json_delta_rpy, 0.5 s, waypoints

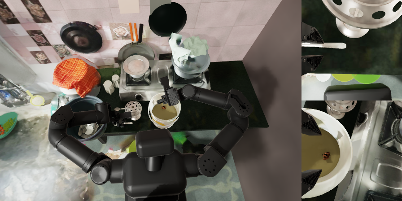R 452 -108 265, 39 10 -92, 26 -97 0, 70. L 388 209 49, 10 -22 -97, -99 -2 -10, 25. Camera -97 5 1289, 48 -1 -88, -6 -100 -2

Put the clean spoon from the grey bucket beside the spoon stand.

{"right": {"position": {"x": 0.1, "y": -0.3, "z": 0.0}}, "left": {"position": {"x": -31.9, "y": 6.7, "z": 76.5}, "rotation": {"roll": -0.1, "pitch": 0.0, "yaw": 0.1}, "grip": 0.24}}
